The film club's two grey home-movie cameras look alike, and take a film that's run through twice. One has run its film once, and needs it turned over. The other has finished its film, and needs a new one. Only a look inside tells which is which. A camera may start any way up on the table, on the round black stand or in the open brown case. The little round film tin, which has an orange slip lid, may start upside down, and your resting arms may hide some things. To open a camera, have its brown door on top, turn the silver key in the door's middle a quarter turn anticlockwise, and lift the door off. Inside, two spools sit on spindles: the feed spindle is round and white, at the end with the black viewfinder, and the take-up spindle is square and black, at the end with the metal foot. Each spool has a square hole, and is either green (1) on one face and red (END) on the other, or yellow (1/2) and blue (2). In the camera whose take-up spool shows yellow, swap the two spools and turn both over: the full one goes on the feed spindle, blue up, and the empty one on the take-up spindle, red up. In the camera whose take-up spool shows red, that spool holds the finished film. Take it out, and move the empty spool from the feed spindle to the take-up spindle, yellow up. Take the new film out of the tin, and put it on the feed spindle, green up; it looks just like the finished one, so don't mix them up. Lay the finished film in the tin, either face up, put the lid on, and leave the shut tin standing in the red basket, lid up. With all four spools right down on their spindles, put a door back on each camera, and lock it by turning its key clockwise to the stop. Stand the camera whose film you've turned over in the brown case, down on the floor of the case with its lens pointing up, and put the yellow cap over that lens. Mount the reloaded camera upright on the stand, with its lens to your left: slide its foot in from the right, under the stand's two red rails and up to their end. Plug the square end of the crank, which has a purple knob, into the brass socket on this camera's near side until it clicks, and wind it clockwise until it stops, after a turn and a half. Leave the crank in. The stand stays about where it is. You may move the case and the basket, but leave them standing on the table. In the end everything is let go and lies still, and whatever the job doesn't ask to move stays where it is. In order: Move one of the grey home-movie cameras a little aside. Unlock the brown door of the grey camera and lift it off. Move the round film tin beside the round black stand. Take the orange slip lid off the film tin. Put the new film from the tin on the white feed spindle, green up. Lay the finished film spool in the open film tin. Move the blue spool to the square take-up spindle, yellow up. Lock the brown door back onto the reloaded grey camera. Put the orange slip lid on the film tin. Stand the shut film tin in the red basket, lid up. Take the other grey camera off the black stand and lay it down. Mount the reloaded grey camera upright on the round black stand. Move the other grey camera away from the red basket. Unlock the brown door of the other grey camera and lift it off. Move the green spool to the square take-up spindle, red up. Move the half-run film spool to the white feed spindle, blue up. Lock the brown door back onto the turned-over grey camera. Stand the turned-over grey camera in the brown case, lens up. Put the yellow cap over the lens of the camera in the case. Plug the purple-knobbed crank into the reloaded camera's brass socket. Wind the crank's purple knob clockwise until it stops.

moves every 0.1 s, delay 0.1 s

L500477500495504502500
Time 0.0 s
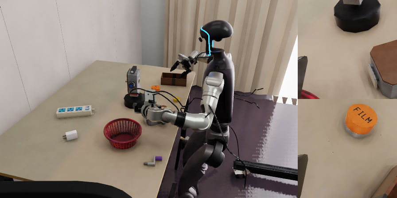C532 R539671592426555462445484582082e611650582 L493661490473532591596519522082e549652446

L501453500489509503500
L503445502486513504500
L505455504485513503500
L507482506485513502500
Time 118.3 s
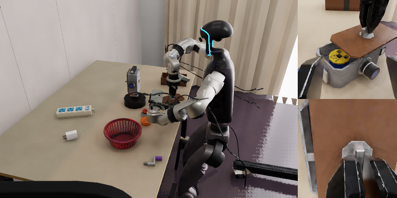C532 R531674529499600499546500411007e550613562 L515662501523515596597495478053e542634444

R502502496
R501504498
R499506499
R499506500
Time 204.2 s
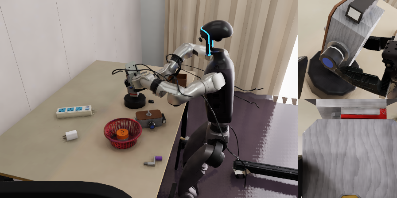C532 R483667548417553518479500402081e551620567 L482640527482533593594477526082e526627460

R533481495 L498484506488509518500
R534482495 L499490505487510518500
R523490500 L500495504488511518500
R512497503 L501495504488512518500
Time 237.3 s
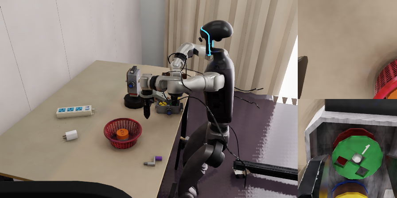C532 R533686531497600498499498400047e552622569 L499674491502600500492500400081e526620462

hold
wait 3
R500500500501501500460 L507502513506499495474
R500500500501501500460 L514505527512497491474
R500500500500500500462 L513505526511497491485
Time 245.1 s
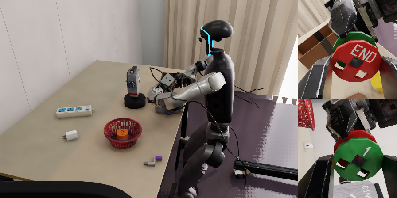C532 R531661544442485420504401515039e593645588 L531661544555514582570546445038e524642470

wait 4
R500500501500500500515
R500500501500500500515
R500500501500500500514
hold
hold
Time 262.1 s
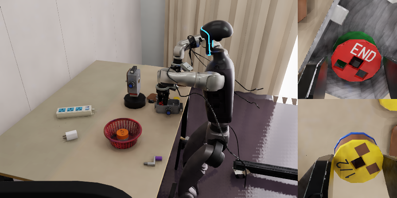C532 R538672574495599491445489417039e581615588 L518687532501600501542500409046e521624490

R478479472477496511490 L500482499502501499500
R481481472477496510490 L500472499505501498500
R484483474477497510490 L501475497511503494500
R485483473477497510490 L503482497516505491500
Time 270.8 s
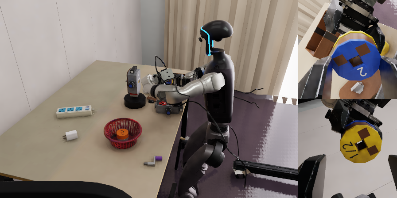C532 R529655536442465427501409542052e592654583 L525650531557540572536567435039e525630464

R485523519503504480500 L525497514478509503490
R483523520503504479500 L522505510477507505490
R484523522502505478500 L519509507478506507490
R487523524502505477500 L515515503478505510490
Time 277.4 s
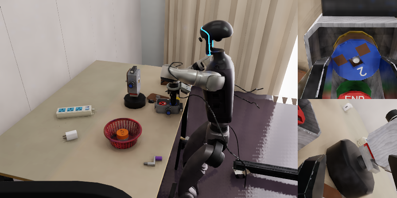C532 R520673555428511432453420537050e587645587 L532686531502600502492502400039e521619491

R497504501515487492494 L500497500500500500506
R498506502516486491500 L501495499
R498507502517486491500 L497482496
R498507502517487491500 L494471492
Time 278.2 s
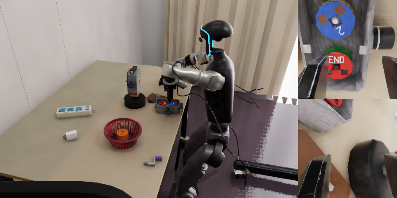C532 R518676556455548425435425491045e577639587 L526675525503600502493503400046e522613482

R498501500504496498500 L489494488
R497501500508494497500 L494498494
R497501500514490496500 L498500498
R496502501518488494500
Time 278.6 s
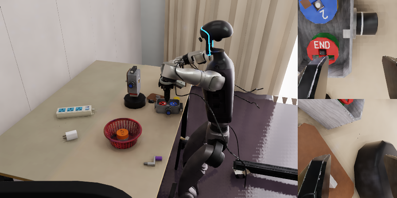C532 R518676556463558427434429478045e572637585 L523673522503600502492503400046e523612478

R497504502519488493500
R497505503519489494500
R496505503520489494500
R497505503521490494500
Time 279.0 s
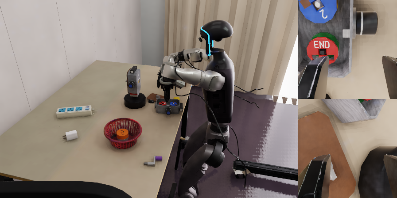C532 R517677556476573436434439456045e567634583 L523673522503600502492502400046e523612478

R497505505522490494500
R497505505522491495500
R496505504522490495500
R497505506523491495500
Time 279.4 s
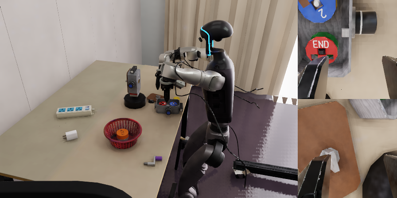C532 R516678558490589456438460432045e560630579 L523673522503600502492502400046e523612478

R496504505523491496500
R496504507524492496500
R496503506524492497500
R495503505524492497500
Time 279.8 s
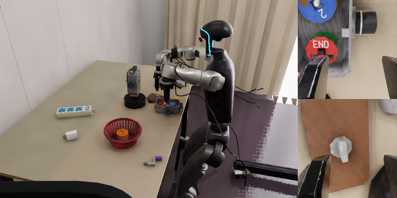C532 R515680558498598479446481418045e556627574 L523673522503600502492502400046e523612478

R495502506525493497500
R496501504517496498500
R497499506509499500500
R497498504504500501500
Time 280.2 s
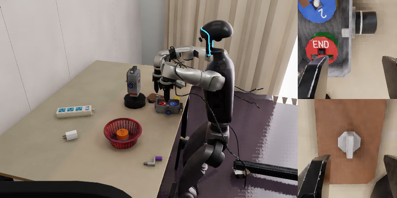C532 R514681559502600498451499413045e553626570 L523673522503600502492502400046e523612478

R497497503503500501500
R497497503
R497497502
R498498502
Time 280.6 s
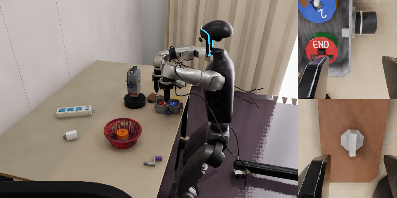C532 R514681559502600499451500413045e553626570 L523673522503600502492502400046e523612478

hold
hold
hold
hold
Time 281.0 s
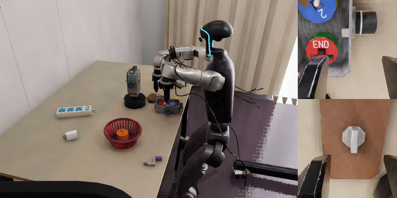C532 R513680560501600500451501413045e553626570 L523673522503600502492502400046e523612478

R500508500500500501486
R501516501499500501485
R502520501499500501491
R502518502
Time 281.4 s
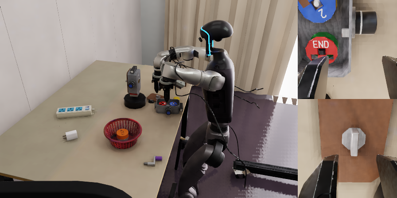C532 R514684560500600500451500413031e553627570 L523673522503600502492502400046e523612478

R502512501
R501510499
R500510499
R500511499
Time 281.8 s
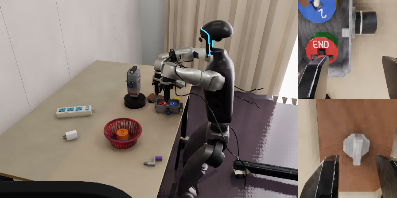C532 R513687560500600500452500412031e553628570 L523673522503600502492502400046e523612478

R500511500
R501511500
R501510500
R502507500
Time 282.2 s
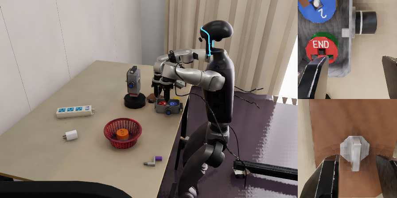C532 R513690560499600500451500413031e552630569 L523673522503600502492502400046e523612478

R502505500
R502504500
R502503500
R502503500
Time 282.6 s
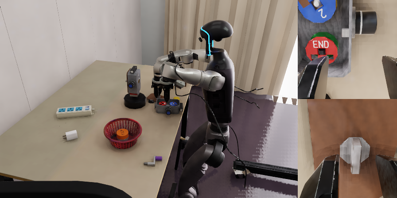C532 R513690560499600500451500413031e552631568 L523673522503600502492502400046e523612478

R503503500
R502502500
hold
hold
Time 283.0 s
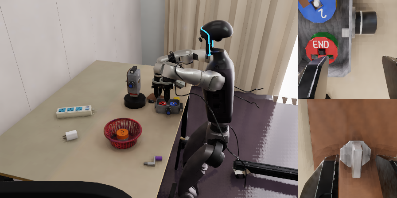C532 R513691559500600500451500413031e552631569 L523673522503600502492502400046e523612478

hold
R500500501500500501469 L490505489501500500500
R500500501500500501469 L481511479502500501500
R500500500500500501482 L478513475503500501500
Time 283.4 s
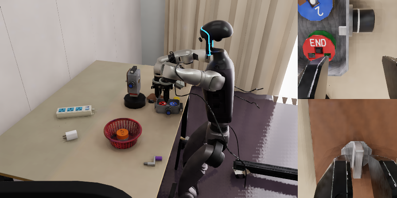C532 R513691560500600500451500413007e552631569 L520675519502600503493503400046e523613475

R499500499500500500494 L481510471
R500501499500500500494 L483507467501502501500
R500501499500500500494 L485505467
L489503466
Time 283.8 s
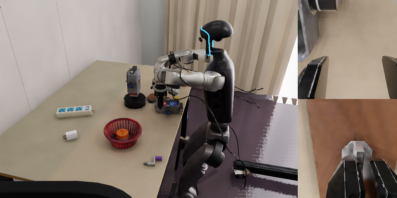C532 R513691560499600500451499413007e552631569 L514677509501600505493505400046e525614467

L492500463499501499500
L495499463
R500496500 L499496463498501498500
R500492500 L502493462497501497500
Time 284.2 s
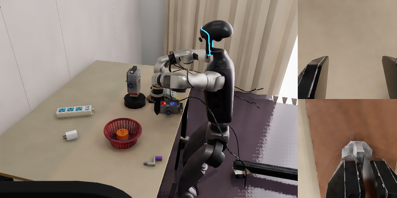C532 R513691560499600500451499413007e552630569 L510676496501600504492504400046e530614458

R500489500 L503491464497501497500
R500476499498498502494 L503494479
R500463497497495503494 L502498492
R505459487496489504494 L502501499
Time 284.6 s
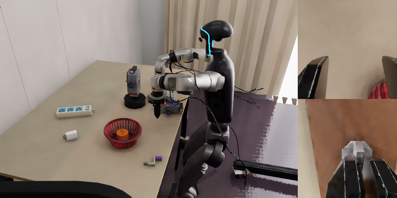C532 R514685561499600501452500412007e554628571 L510674487502600502491502400046e534614454

R509461476496485504494
R510469476497485504494
R513476470497486502494
R516481466498487501494
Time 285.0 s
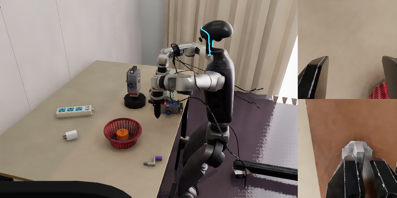C532 R518675555496600497468496406007e556621575 L510674487503600502491502400046e534614454

R518482462498487501493
R518488462499488500494
R519493462500490499494
R519496461501490498494
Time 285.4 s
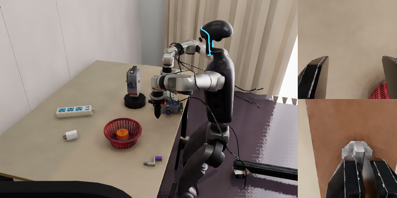C532 R523672544497600496481496402007e557618575 L510674487503600502491502400046e534614454

R512496474501494499494e494488489
R509499477501496499493e493489487
R508503480501498499493
R509505477500497498494
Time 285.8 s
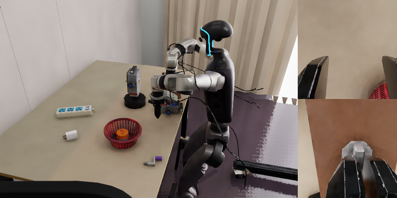C532 R529673534499600499489499401007e554616570 L510674487503600502491502400046e534614454

R506503481501498499494
R505501484501498499493
R504500487
R503499489500499499493e497492490
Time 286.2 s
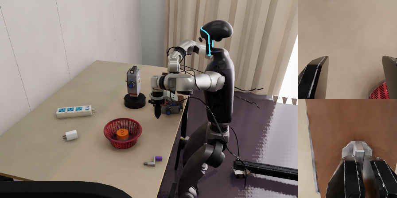C532 R531674528501600500492500400007e551616566 L511674487503600502491502400046e534614454

R502498492e498491492
R501502495
R501505497
R500506497
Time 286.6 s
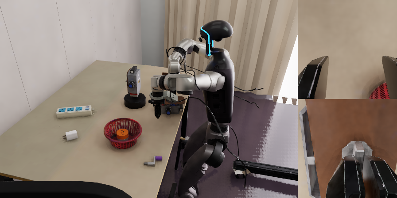C532 R532675527502600501493501400007e551615565 L511674487503600502491502400046e534614454

R499505498
R499502498
hold
R499499499
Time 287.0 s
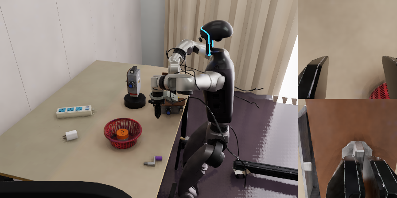C532 R532677526502600501492501400007e550616564 L511674487503600502491502400046e534614454

R499499499
R499499498
R499499499
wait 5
R498500502
R496500504
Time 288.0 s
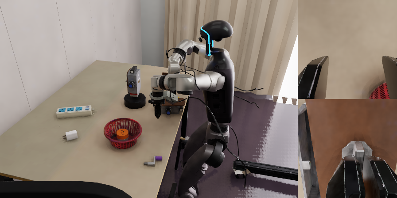C532 R531676526502600500492500400007e550616564 L511674487503600502491502400046e534614454

R494500506501501500493
R494500507501502500493
R494500507
R496501506
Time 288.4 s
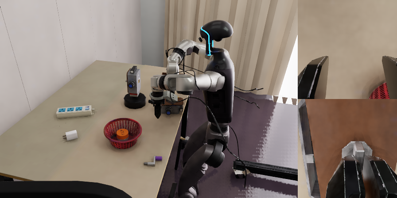C532 R529676528501600500490500400007e550616564 L511674487503600502491502400046e534614454

R495501506501501500493
R495502507501502500493
R495501507
R495501507
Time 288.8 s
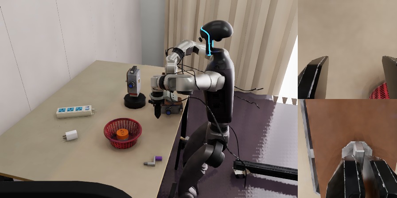C532 R527677529501600500488501401007e550617565 L511674487503600502491502400046e534614454

R495501507501502500493
R496501506
R496502505
R496502505
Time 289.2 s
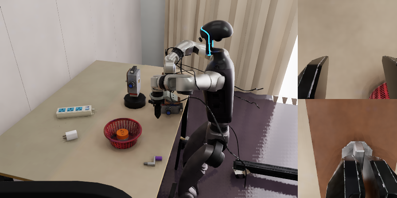C532 R526677531501600501486501401007e550617565 L511674487503600502491502400046e534614454

R498504504
R500504501
R501505499
R501505499
